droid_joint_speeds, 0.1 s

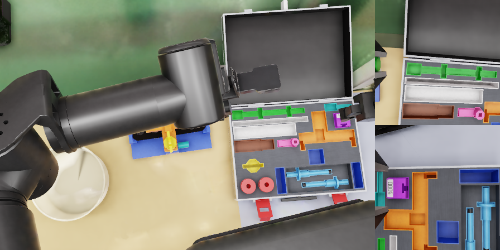R joints -83 -82 122 -115 48 -32 47, 249 -360 116, 0 -1 -100, 15 99 -1, 44. L joints -64 14 -91 -102 40 73 -23, 334 -64 128, -3 -24 -97, -100 8 2, 18. Camera 190 50 904, 15 -3 -99, -22 -98 0

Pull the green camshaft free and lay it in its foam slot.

[0.00, 0.00, 0.00, 0.00, 0.00, 0.00, 0.00, 0.58, -0.01, -0.01, 0.03, -0.03, 0.00, 0.03, 0.01, 1.00]
